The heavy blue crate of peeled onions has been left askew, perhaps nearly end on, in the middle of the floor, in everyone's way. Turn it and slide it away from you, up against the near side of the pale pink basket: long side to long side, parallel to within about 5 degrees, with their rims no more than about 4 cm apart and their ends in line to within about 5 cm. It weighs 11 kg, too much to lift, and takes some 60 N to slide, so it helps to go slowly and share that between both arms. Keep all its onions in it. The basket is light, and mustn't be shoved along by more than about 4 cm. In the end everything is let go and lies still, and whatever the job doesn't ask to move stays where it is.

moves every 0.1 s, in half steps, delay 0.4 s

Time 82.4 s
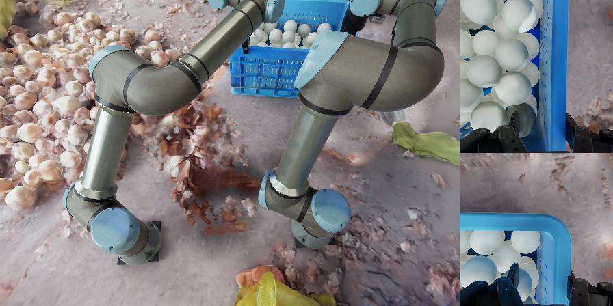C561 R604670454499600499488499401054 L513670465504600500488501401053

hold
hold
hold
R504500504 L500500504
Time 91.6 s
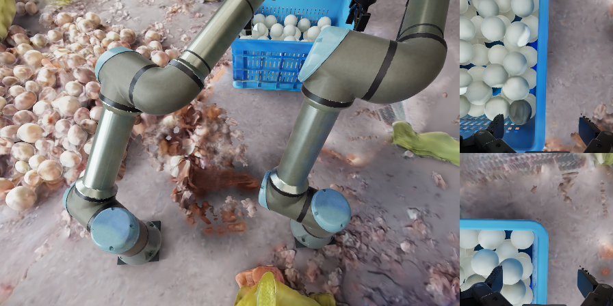C561 R608652462500600499491499400088 L515651470510599508491509401088

done
